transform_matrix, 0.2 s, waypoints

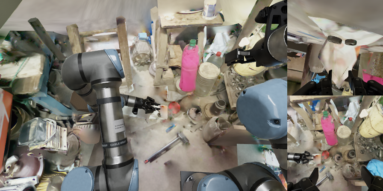R 372 -296 679, 46 -2 -89, -2 -100 1, 87. L 489 -55 91, -7 -97 -23, 98 -3 -20, 35. Camera 12 -8 1078, 50 5 -87, 5 -100 -3
right matrix: 0.886 -0.025 0.464 0.372 -0.018 -1.000 -0.019 -0.296 0.464 0.008 -0.886 0.679; gripper: 0.087
left matrix: -0.188 0.979 -0.074 0.489 0.243 -0.026 -0.970 -0.055 -0.952 -0.200 -0.233 0.091; gripper: 0.035

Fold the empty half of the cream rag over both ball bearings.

left matrix: -0.188 0.979 -0.074 0.490 0.243 -0.026 -0.970 -0.055 -0.952 -0.200 -0.233 0.091; gripper: 0.005
